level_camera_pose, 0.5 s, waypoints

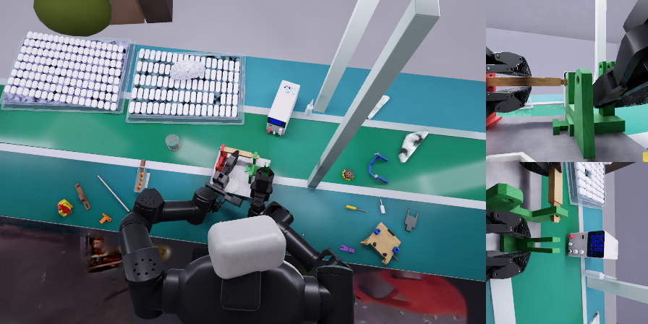R 100 1327 436, 21 51 84, 97 -1 -24, 22. L -29 1291 500, 49 0 87, 1 100 0, 16. Camera 1389, 0 94 34, 100 0 0
R525832359521551584597499476022 L493823375549500587501600500016

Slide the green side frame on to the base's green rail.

R523832359521551584597500476000 L493823375549500587501600500000
